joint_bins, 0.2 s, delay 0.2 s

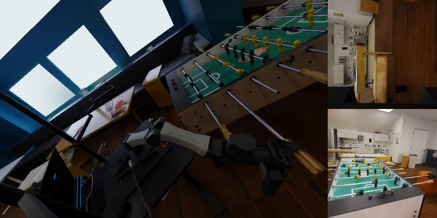R joints -63 166 131 15 -11 79, 395 -614 78, 59 -73 -34, -30 18 -93, 30. Camera 87 -716 613, 24 82 -51, 68 -52 -52

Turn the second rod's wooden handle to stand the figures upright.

128 128 128 130 128 128 238
